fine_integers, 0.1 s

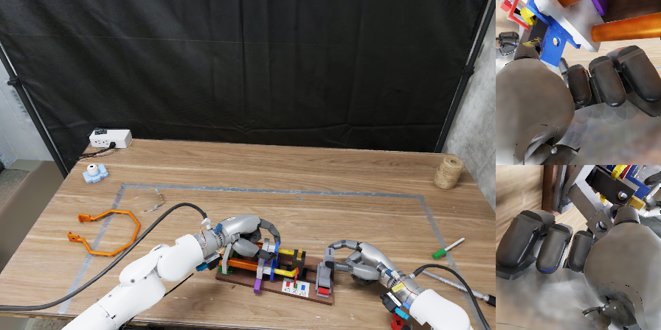R 433 -149 85, 4 89 -45, -94 19 30, 32, tips -73 -143 230, -71 -184 231, -31 -138 134, -12 -143 127, 7 -146 125. L 443 -9 105, -14 -69 -71, 98 -20 0, 28, tips -52 152 220, -53 192 221, -18 147 127, 0 152 117, 17 159 112. Camera -65 50 836, 75 2 -66, 4 -100 1
43338,-14939,8483,-12549,18577,11129,3167,-7256,-14254,22998,-7058,-18416,23103,-3069,-13771,13446,-1217,-14251,12697,687,-14564,12489,44273,-899,10545,19636,15979,-8087,2821,-5169,15222,21951,-5267,19150,22061,-1786,14681,12656,-23,15244,11712,1723,15898,11186

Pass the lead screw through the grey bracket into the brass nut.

42939,-14836,8280,-12943,18122,10364,1813,-7266,-14236,23001,-7061,-18422,23104,-3068,-13770,13448,-1217,-14251,12697,687,-14564,12489,44254,-911,10554,19626,15976,-8070,1645,-5177,15205,21956,-5270,19158,22063,-1786,14681,12656,-27,15251,11702,1723,15899,11186
